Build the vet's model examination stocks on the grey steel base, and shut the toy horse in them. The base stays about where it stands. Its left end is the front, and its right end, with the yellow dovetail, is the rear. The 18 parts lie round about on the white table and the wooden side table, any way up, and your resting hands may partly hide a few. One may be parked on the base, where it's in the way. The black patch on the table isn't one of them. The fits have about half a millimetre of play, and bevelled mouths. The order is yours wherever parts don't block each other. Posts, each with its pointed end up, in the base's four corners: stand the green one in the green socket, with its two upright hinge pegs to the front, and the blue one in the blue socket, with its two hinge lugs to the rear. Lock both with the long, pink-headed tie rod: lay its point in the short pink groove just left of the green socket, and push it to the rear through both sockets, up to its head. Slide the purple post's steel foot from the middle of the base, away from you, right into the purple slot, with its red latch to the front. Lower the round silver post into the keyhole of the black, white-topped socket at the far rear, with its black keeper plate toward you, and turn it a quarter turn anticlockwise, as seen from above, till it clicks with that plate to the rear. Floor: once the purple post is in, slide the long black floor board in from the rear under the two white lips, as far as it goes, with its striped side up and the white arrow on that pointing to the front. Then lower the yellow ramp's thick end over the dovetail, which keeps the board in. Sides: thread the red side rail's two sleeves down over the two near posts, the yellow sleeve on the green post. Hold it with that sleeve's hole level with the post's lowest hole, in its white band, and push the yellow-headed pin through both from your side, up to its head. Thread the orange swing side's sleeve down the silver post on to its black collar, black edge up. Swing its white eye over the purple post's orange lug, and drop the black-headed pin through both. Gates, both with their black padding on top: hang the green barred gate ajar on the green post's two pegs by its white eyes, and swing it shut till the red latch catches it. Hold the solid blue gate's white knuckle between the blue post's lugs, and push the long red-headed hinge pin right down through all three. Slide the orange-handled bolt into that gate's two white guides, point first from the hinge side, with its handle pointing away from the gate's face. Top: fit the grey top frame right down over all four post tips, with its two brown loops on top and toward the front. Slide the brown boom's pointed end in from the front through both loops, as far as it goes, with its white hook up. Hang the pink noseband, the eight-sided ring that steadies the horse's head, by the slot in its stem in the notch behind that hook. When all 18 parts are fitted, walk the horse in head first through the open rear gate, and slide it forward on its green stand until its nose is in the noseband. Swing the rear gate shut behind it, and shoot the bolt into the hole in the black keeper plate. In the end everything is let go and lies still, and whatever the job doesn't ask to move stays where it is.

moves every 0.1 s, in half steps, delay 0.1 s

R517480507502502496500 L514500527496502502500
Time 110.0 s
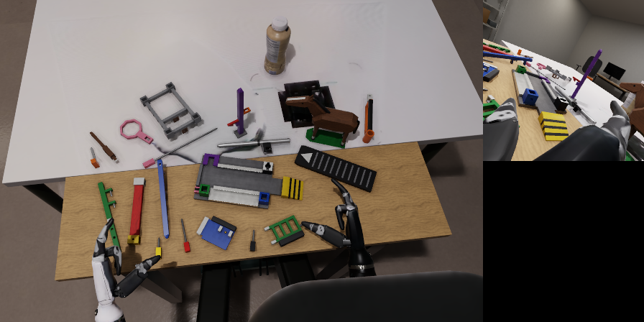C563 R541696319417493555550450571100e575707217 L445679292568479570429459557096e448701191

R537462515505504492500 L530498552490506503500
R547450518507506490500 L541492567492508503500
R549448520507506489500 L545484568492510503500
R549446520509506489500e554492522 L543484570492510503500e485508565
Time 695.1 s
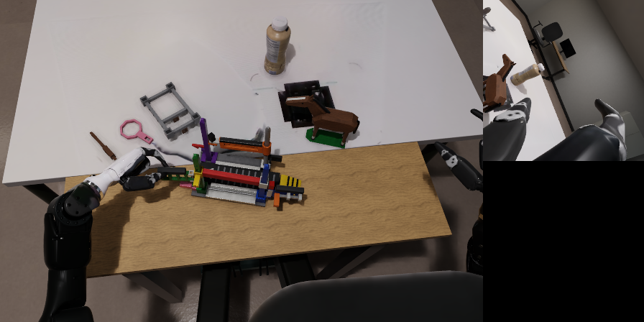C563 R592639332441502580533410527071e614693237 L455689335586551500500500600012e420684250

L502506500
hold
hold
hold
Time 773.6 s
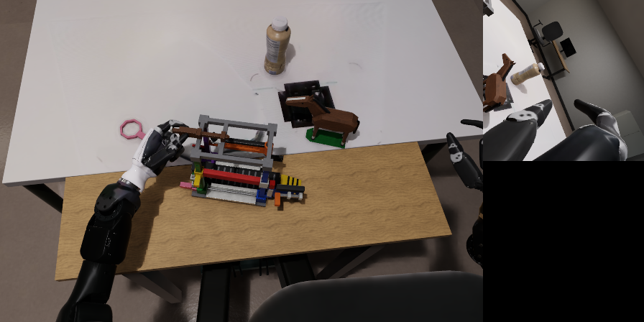C563 R592639333441503581533410527024e642659239 L469664344588454513495518598012e426686253

L504500498
hold
hold
hold
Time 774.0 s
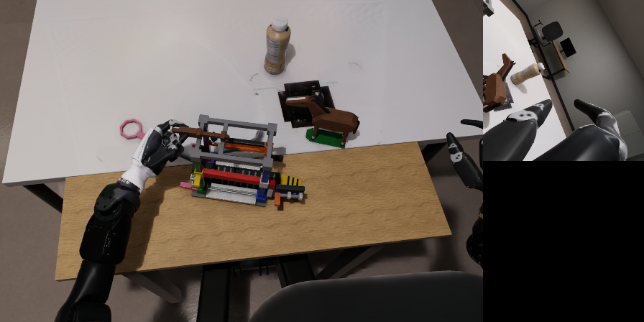C563 R592639333441503581533410527024e642659239 L469663344588454514494518598013e425686253

hold
L502500498500500500525
L502500500500500500525
L502500500500500500515
L496500502500498500505
L496500502
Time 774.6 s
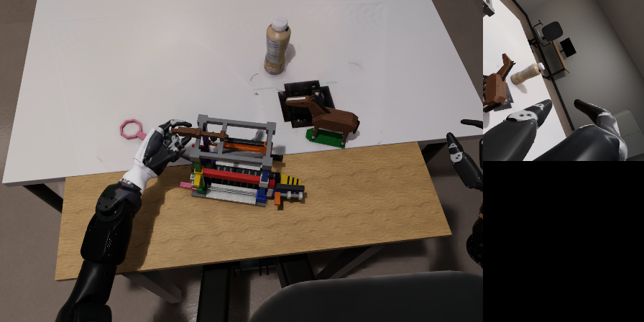C563 R592639333441503581533410527024e642659239 L470663344588454513495518598027e425686253

L496500502
hold
L492510499
L488518497
L486522495
L490516497
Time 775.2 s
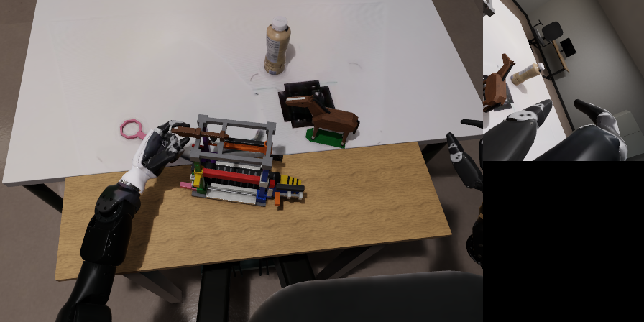C563 R592639333441503581533410527024e642659239 L469666344588454513494517598027e425687252

L492512497
L490512497
L490514497
L490514497
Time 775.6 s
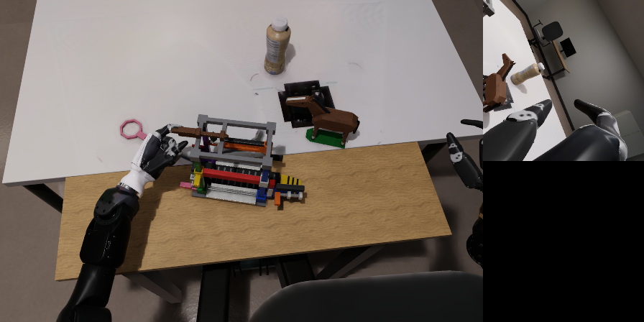C563 R592639333441503581533410527025e642659239 L467668343588454513494518598027e425687251

L490514497
L492510497
L496506500
hold
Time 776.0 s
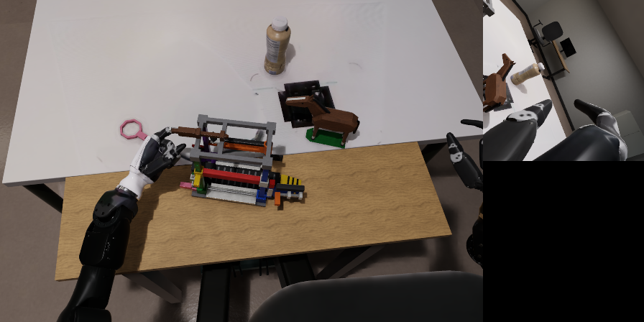C563 R592639333441503581533410527025e642659239 L467670343588454513494518598027e425687251

hold
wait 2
L479510508503498514540
L459520517504496528540
L446522524503496534539
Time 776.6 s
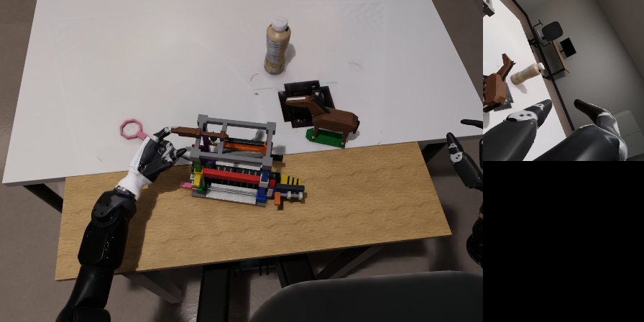C563 R592639333441503581533410527025e642659239 L462673345593465514491515598069e422685252

L446520524503496536525
L450524522501496536512
L450526520499498536500
L450528518495498536500
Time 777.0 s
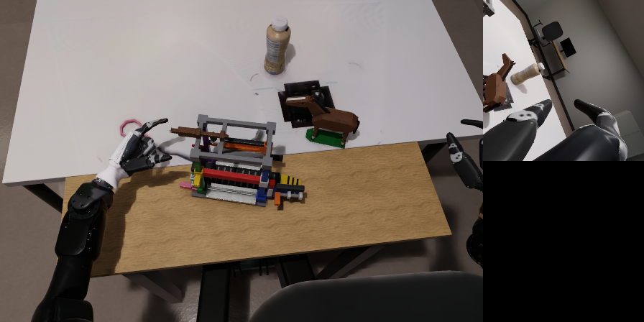C563 R592639333441503581533410527025e642659239 L454678348598486515487513598085e417679255

L452526518495496536500
L455526517495496536500
L457530515493496536500
L459530515491496533500
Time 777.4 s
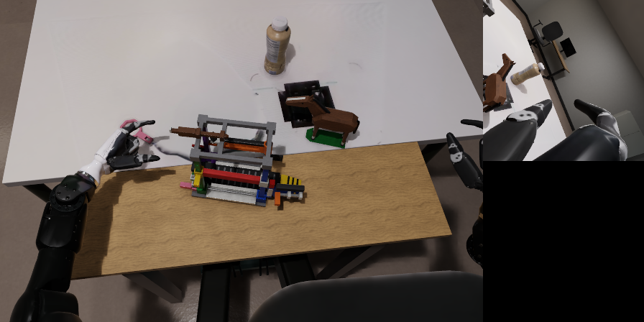C563 R592639333441503581533410527025e642659239 L445685351598512517481512597085e412672257

L461530515491496533500
L461530517491494535500
L460528519491494535500
L462526521491494533500
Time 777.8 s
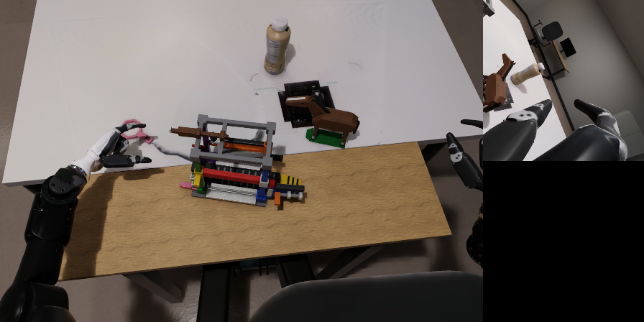C563 R592639333441503581533410527025e642659239 L437693354590539518475513596085e410666260

L464526525489492533500
L470526528489492533500
L474522528491494533500
L480520529491496533500
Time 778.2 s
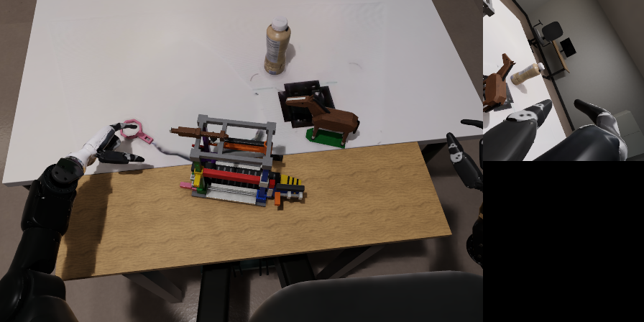C563 R592639333441503581533410527025e642659239 L431698357579559518468514594085e411662265

L482520531489496533500
L492520529488494531500
L496516528488494527500
L500508520493496517500
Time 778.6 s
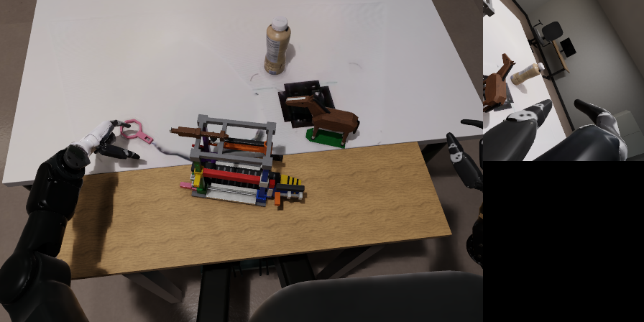C563 R592639333441503581533410527025e642659239 L428703362563576515462514591085e414658271

L503508516493496515500
L499514512491494517500
L503512512491494515500
L505506510493496511500
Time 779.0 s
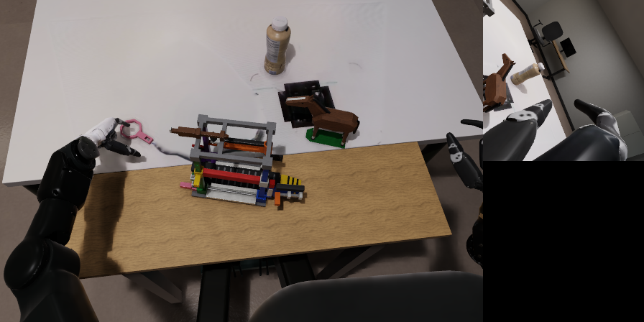C563 R592639333441503581533410527025e642659239 L427706364553584512457515589085e417656275

L505506508493494511500
L504510506491492513500
L508514507491492515500
L510510507493494511500
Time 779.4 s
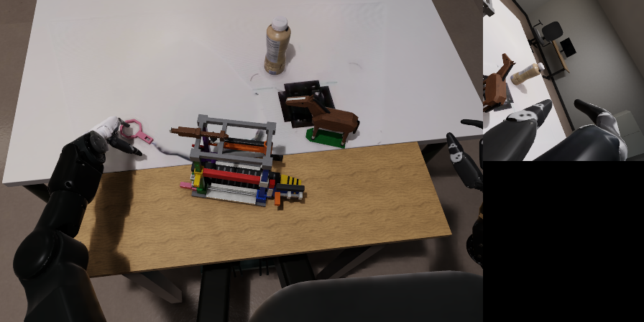C563 R592639333441503581533410527025e642659239 L427708365545589510451515586085e421655278

L510504507496498506500
L504500502
hold
hold
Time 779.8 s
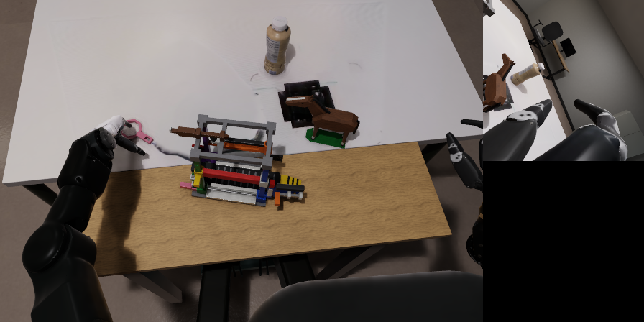C563 R592639333441503581533410527025e642659239 L428708366542590508450516585085e423655280

hold
hold
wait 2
L500510500
L500522500
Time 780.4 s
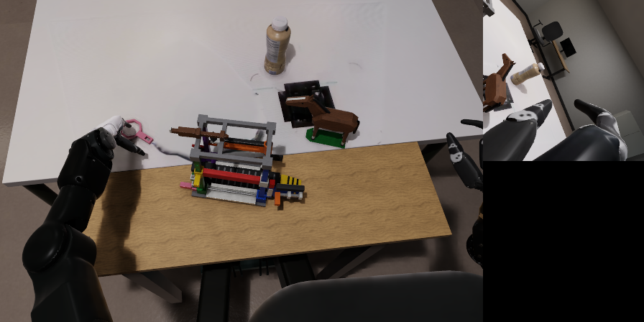C563 R592639333441503581533410527025e642659239 L428709366542590508449516585085e423655280

L502526498
L504524496
L503514488
L503508482
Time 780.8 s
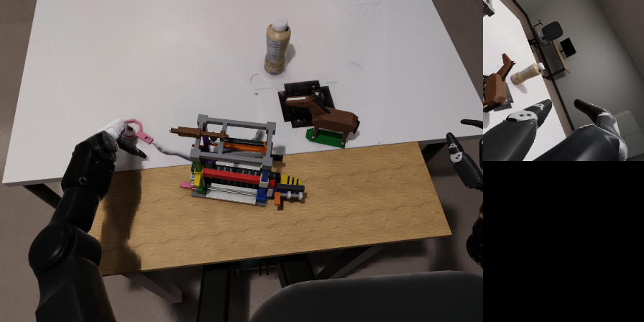C563 R592639333441503581533410527025e642659239 L429713365542590508449517585085e424658279

L502504474
L494502469e523590458
L505506458500494494500e532602450
L522512450501494488500
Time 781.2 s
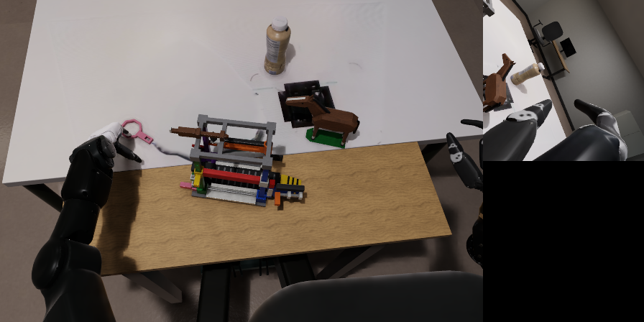C563 R592639333441503581533410527025e642659239 L427711359538592508449514585085e425668272

L522516446501498488500
L512514445500500494500
L506508444
L508508444
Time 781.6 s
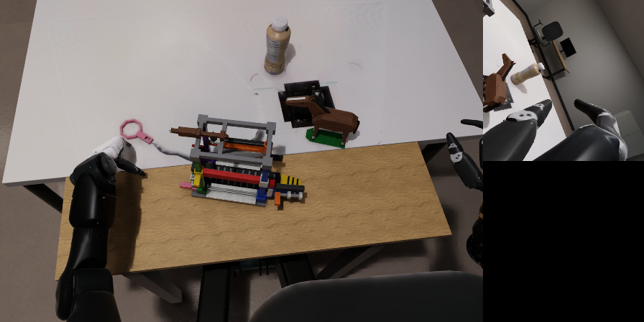C563 R592639333441503581533410527025e642659239 L429712350541591509449515585085e428679265

L508508448
L508508454
L505506462e520532471
L502506468e524528478
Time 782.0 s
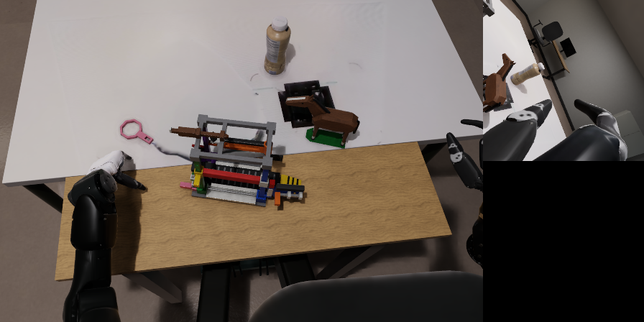C563 R592639333441503581533410527025e642659239 L429712342541591509449515584085e430685258

L507496485
L504488498
L500476506
L499466508e524498522
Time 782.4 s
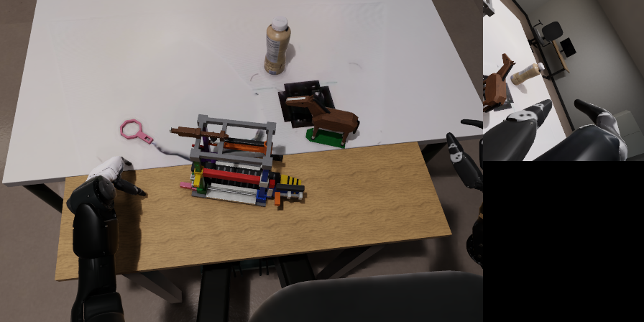C563 R592639333441503581533410527025e642659239 L431711340543590508450517585085e433688257

L498474506e527502516
L508486507
L508498503
hold
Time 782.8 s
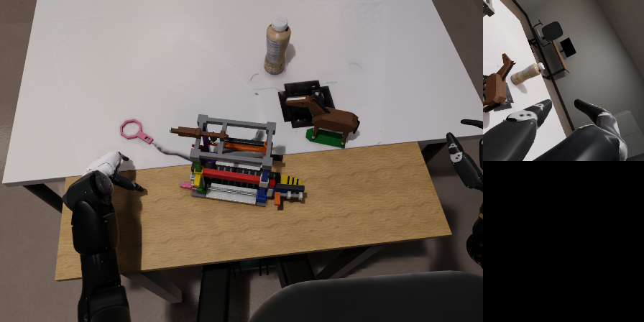C563 R592639333441503581533410527025e642659239 L430708341542590509449516584085e435687259

hold
hold
hold
L498500526
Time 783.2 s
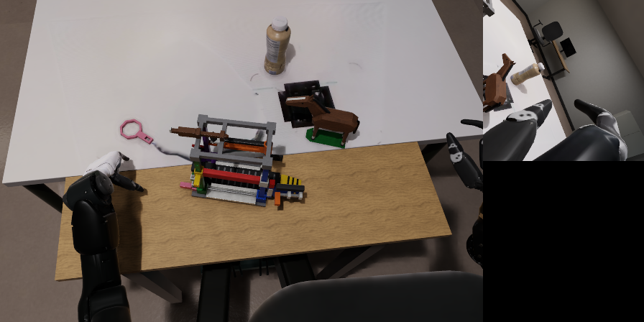C563 R592639333441503581533410527025e642659239 L430708341542590508449516585085e435686261

L494502550
L495498570
L496494574e527456564
L499492562e528460558
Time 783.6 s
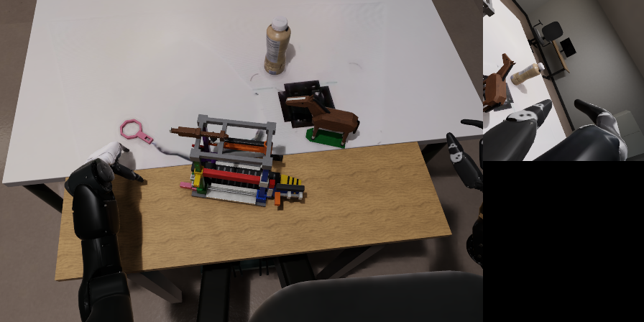C563 R592639333441503581533410527025e642659239 L428709351541591508449516585085e437682267

L508490553
L503492544
L495494536
L496494530
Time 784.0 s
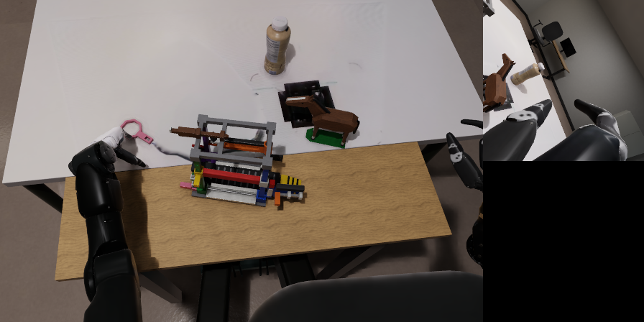C563 R592639333441503581533410527025e642659239 L429709359542590508450516585085e440675275

L496496524
L495494516
L493496513e511486515
L493502513e511486515
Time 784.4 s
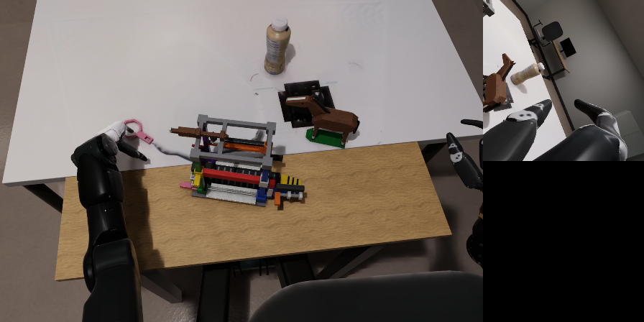C563 R592639333441503581533410527025e642659239 L428709362541591507450516585085e441671279

L501502516
L505506516
L499502512
L498498506
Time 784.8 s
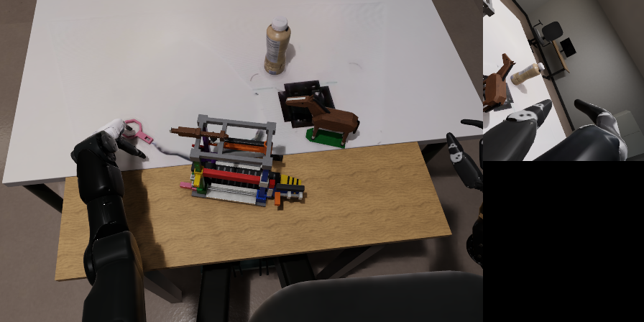C563 R592639333441503581533410527025e642659239 L428711365542590508450516585085e441669281

L498496504
hold
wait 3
L498502500
L498508500
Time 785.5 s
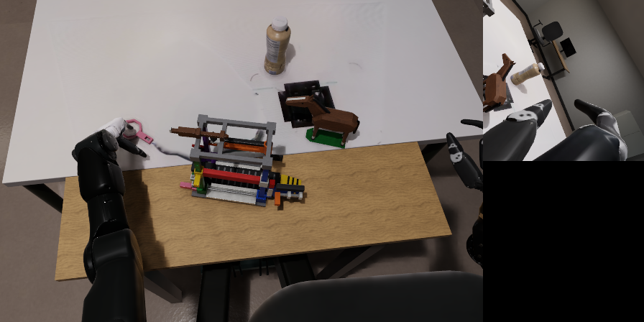C563 R592639333441503581533410527025e642659239 L428710365542590508450516585086e442668281

L498510500
L500510498
L500508500
L500508500
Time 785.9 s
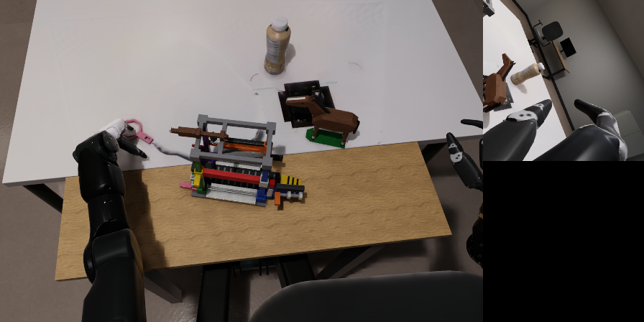C563 R592639333441503581533410527025e642659239 L428712366542590508450516585086e441668281

L500510498
L500508500
L500510500
L500510500
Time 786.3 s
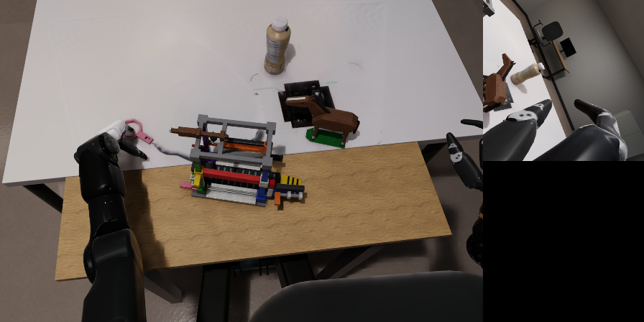C563 R592639333441503581533410527025e642659239 L428714365542590508450516585086e442668281

L500508500
L500508500
L500512498
L500512498
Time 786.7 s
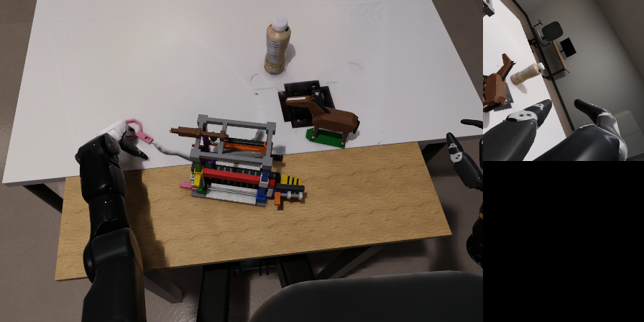C563 R592639333441503581533410527025e642659239 L428714366542590509450515585086e441668282

L500514496
L500500500500500500500
L500500500
hold
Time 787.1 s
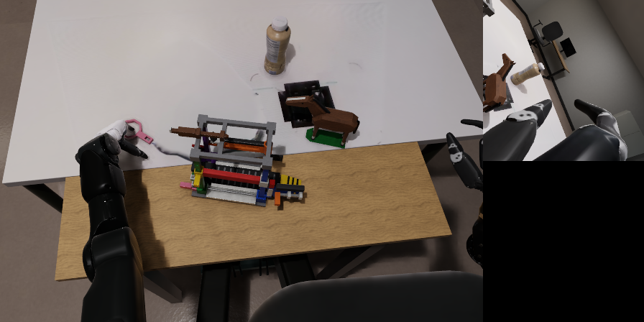C563 R592639333441503581533410527025e642659239 L428714367542590510450514585086e441668281

hold
L501504492
L501506488
L501510482
L502514476
L506516470
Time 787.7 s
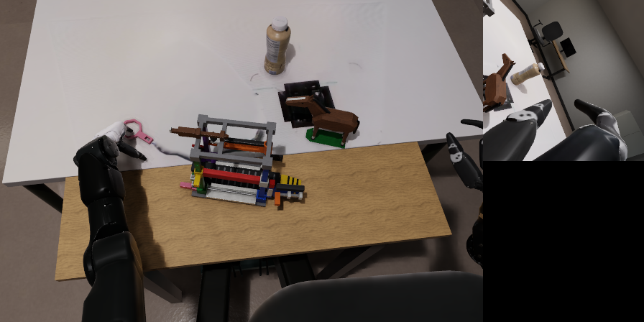C563 R592639333441503581533410527025e642659239 L427715364541590510450514585086e441671279

L507518466
L505520462
L505520458
L506522454
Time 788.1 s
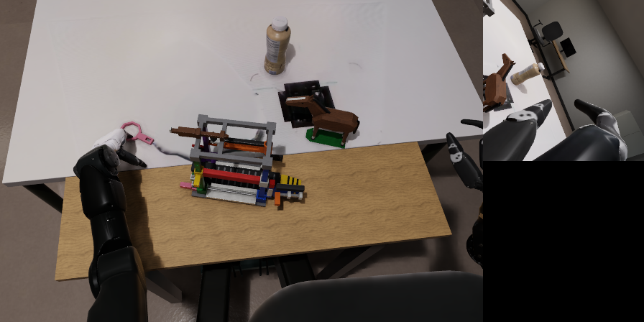C563 R592639333441503581533410527025e642659239 L428715358541590512450512586086e442679273

L508522452
L508520450
L506518450
L506522450
